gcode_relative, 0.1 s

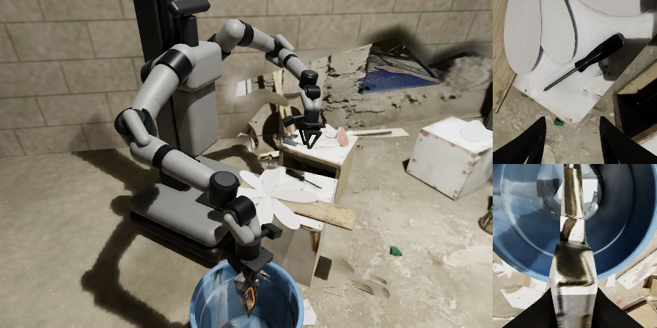R 511 -465 432, 0 -7 -100, 98 -21 1, 22. L 452 124 484, 6 -20 -98, -61 77 -20, 45. Base. Camera 723 -849 1064, -40 72 -56, 87 49 0

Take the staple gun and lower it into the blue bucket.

T1 G91 G1 X-0.7 Y-1.0 Z-16.4 A0.0 B0.2 C-0.4 S0.0
T2 G91 G1 X1.5 Y0.1 Z-0.1 A0.5 B-0.6 C-1.5 S45.8
